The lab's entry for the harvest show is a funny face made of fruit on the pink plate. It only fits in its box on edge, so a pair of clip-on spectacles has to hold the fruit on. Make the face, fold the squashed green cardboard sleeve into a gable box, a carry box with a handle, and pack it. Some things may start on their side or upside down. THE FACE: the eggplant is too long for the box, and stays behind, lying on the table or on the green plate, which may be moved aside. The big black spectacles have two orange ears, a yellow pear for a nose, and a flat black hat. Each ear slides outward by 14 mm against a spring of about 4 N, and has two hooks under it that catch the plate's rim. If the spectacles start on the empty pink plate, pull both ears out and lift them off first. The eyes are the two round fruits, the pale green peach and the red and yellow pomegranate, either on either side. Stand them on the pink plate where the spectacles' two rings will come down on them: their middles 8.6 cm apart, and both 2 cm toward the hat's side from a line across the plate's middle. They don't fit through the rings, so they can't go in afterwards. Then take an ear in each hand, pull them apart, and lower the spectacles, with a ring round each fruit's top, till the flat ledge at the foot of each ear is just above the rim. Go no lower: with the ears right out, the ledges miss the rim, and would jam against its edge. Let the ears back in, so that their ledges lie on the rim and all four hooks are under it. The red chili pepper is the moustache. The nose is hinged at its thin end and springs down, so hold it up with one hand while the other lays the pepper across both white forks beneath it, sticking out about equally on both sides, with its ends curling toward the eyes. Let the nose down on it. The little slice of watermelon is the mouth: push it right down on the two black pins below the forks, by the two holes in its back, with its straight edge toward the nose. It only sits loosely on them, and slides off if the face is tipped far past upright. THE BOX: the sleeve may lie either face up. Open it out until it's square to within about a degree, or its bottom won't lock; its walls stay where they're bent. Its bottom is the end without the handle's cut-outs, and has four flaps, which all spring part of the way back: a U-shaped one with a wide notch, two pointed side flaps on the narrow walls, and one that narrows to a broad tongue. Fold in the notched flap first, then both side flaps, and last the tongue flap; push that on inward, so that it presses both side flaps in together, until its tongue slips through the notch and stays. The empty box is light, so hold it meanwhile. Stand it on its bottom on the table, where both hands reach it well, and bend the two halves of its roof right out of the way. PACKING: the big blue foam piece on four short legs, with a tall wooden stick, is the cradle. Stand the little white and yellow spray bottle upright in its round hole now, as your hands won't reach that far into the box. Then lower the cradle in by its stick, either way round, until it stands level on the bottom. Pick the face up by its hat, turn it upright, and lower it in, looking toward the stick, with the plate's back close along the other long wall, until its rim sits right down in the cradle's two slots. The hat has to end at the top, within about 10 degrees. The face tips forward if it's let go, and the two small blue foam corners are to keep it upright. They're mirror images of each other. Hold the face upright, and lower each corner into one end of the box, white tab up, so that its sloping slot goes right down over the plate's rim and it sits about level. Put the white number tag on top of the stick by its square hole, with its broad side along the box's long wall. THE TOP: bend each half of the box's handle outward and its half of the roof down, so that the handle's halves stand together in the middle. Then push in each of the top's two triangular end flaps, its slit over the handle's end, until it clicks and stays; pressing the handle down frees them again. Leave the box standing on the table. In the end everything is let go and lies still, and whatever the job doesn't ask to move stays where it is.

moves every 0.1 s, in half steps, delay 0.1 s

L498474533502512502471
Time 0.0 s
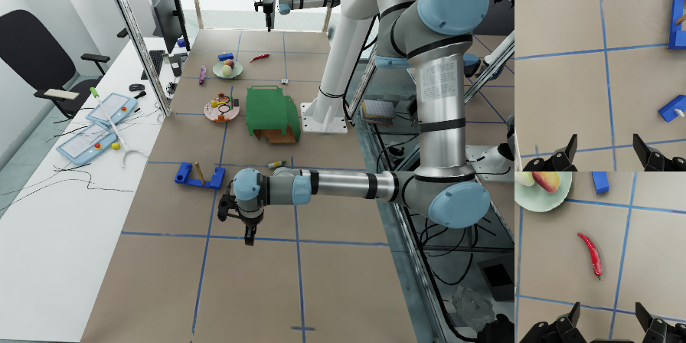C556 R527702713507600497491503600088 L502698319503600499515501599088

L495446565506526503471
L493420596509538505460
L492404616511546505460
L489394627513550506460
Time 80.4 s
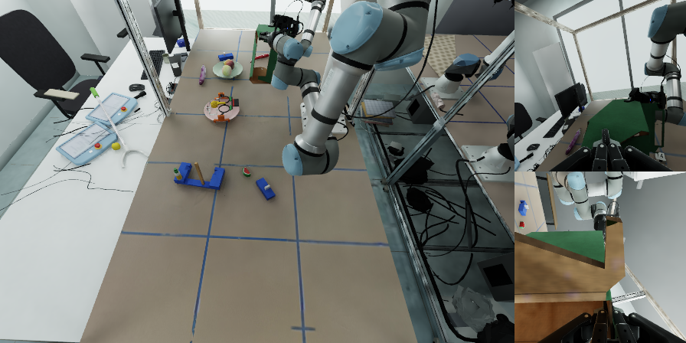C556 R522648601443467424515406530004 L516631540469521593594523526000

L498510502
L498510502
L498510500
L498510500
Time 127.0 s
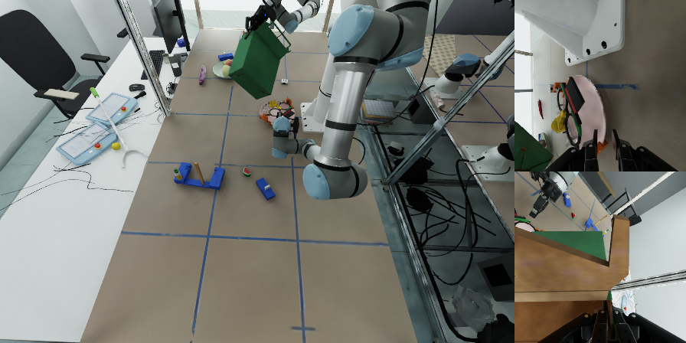C556 R488657582441556441433426496004 L538735493505568573496573432027

R468516484502520469497
R465520483504522467497
R472516488502518473497
R472518486502518471497
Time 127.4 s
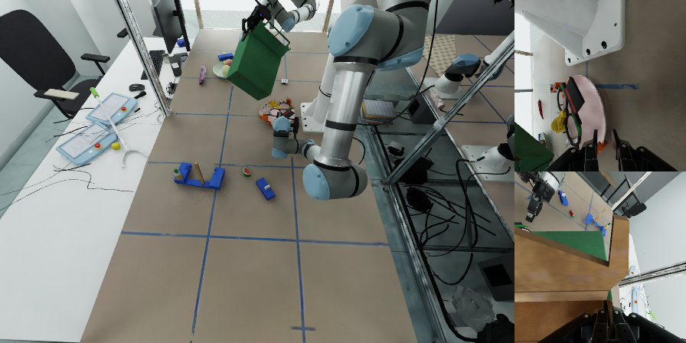C556 R484659580445563446424435501004 L538735493505568573496573432027

R470520486502520469497
R468522484504522467497
R465524483503526465497
R465524483503528463497
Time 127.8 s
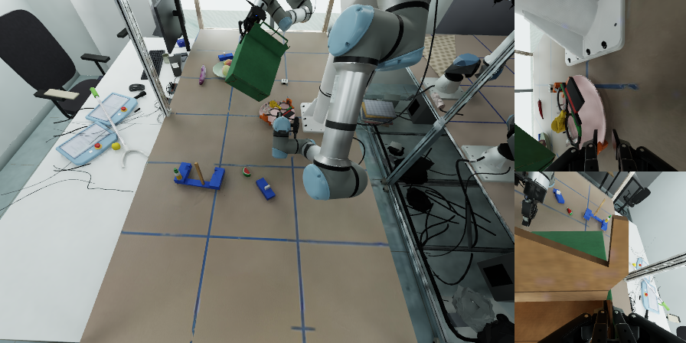C556 R481662578449571451417445507004 L538735493505568573496573432027

R467524482503528463497
R467524482505530463497
R465526483505532461497
R468524484505530465497
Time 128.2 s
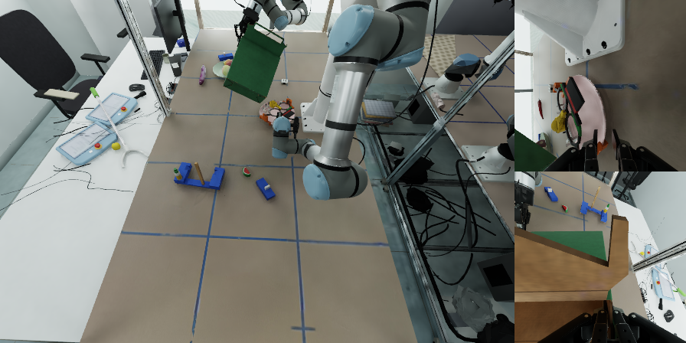C556 R477665576455579458411458516004 L538735493505568573496573432027

R468524484505532463497
R468524484505532463497
R472522486506530467497
R472524486505532465497
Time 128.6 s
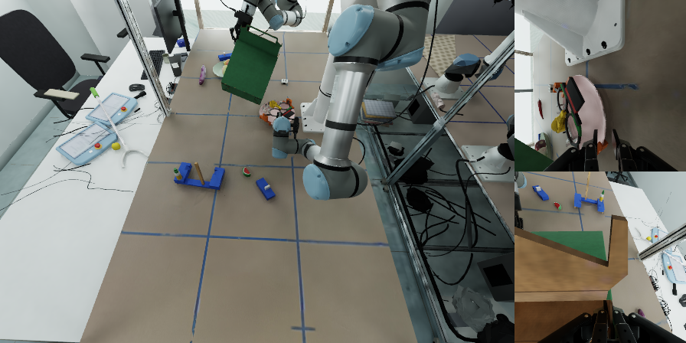C556 R473668574463586465408471527004 L538735493505568573496573432027

R472526484507534465497
R474522487506532469497
R472524486508534467497
R472524486509536464497
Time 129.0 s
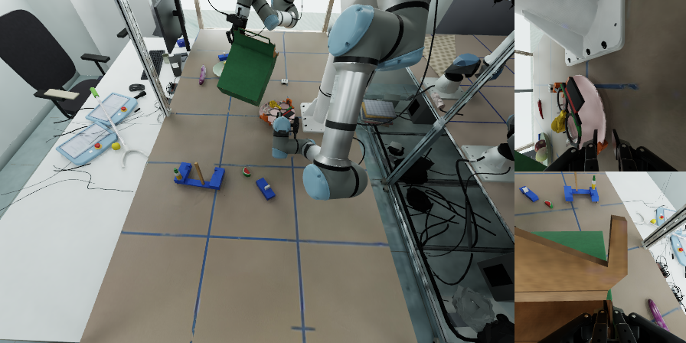C556 R470671572472592472409484539004 L538735493505568573496573432027

R476520487508532469497
R474522487510534466497
R474524485510538466497
R478520489508532471497
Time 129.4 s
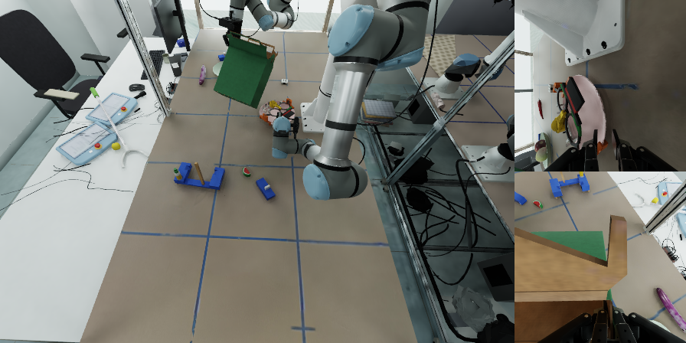C556 R467674571481596479414494551004 L538735493505569573496573432027

R476522487510536468497
R476522487512538466497
R481518491510532472497
R480520489512536470497
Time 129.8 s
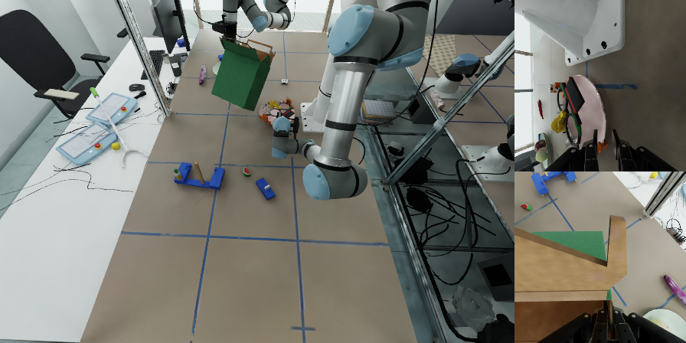C556 R464678569492598485422503563004 L538735493505569573496573432027

R478520489514538468497
R476524487515544466497
R476524485517546463497
R480518489514538470497
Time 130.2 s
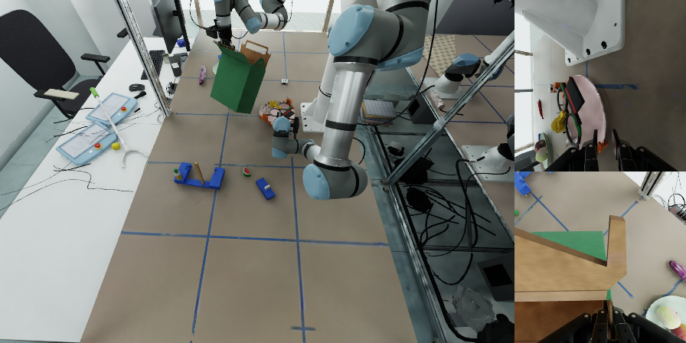C556 R462681568503600491434509574004 L538735493505569573496573432027

R482518488514538470497
R483516490514536472497
R485514492515532474497
R485514492515532476497
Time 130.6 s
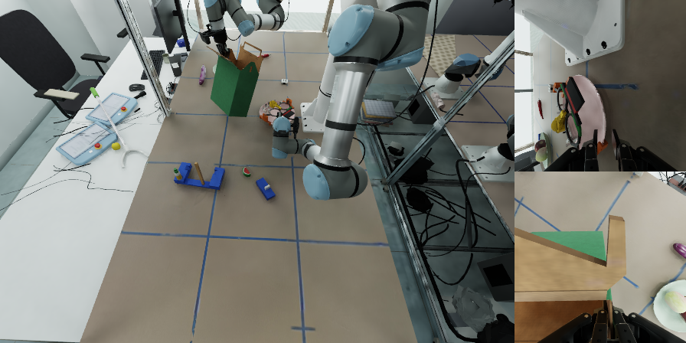C556 R460683567515599496448512585004 L538735493505569573496573432027

R485512492515532476497
R485512492515532478497
R487510494511526480497
R489508493512526482497
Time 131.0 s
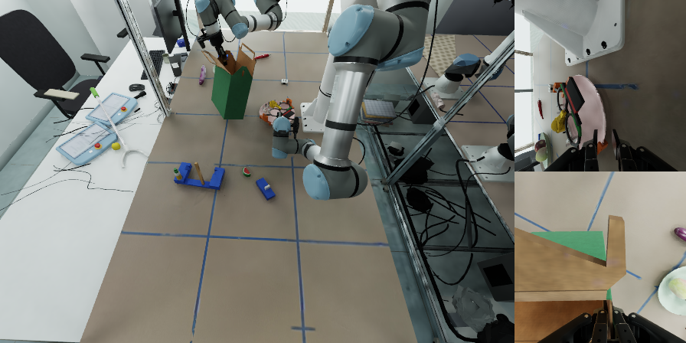C556 R458685566525597499461511591004 L538735493505569573496573432027

R489508493512524482497
R491508495512524482497
R491506495512524482497
R493504495510520486497
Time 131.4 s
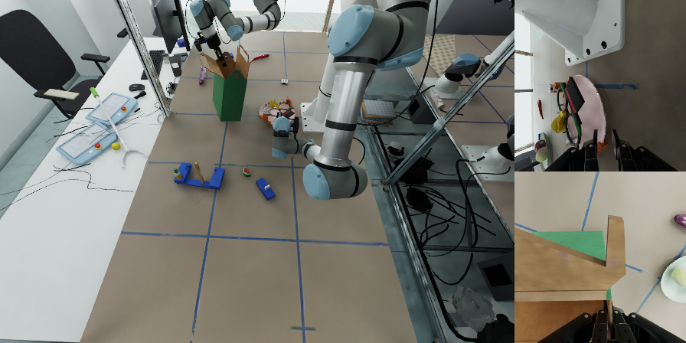C556 R457687565532595501471509595004 L538735493505569573496573432027

R494504497510518486497
R494502497510518486497
R494502497510518486497
R494502497509516489497
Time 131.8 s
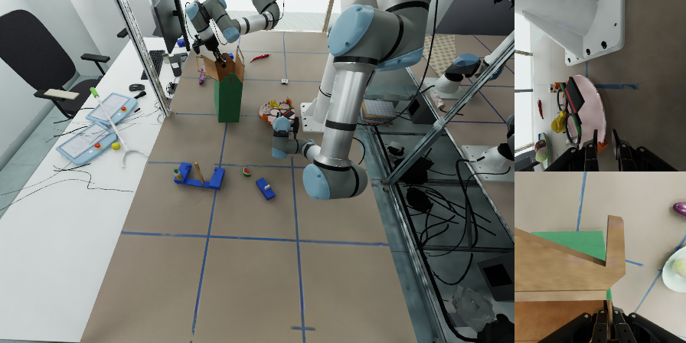C556 R456688565538593502479506598004 L538735493505569573496573432027

R494502497509516489497
R494502497509514489497
R494502497507512491497
R494502497507512491497
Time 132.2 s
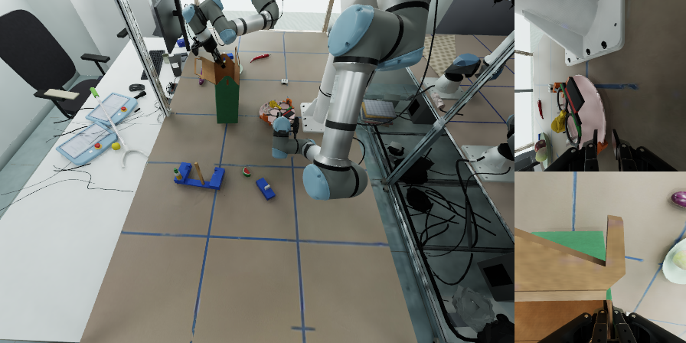C556 R456689564543590503486503599004 L538735493505569573496573432027

R494502497507512491497
R494500497507514491497
R494500497507514491497
R494500497509514491497
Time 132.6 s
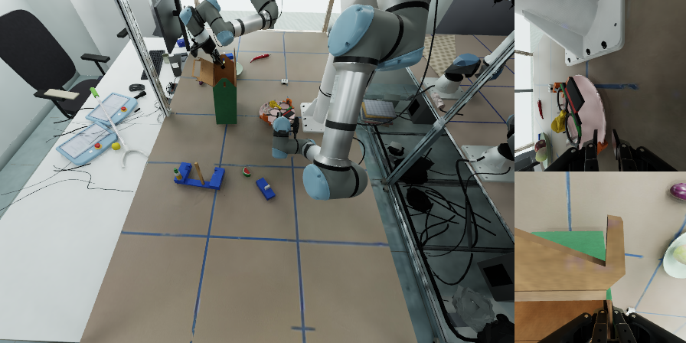C556 R455689564546589504491501600004 L538735493505569573496573432027

R494502497509514491497
R494502497509514491497
R495500497507512491497
R496500499505508493497
